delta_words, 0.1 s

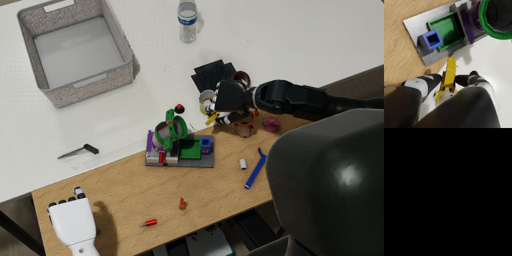R 59 983 567, -43 90 0, -83 -39 40, 17, tips -21 56 216, -15 90 209, -21 60 145, -42 70 137, -64 81 133. L -273 937 318, -13 63 76, -23 -77 60, 26, tips 24 93 185, 18 141 182, 26 99 132, 45 106 120, 66 117 112. Camera 1107, 0 88 48, 100 0 0

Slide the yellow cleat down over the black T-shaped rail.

R up 13 near 8 tipleft 6 close 17 L right 33 up 13 away 18 tipaway 2 cw 5 tipright 2 close 3t500500500i500500500
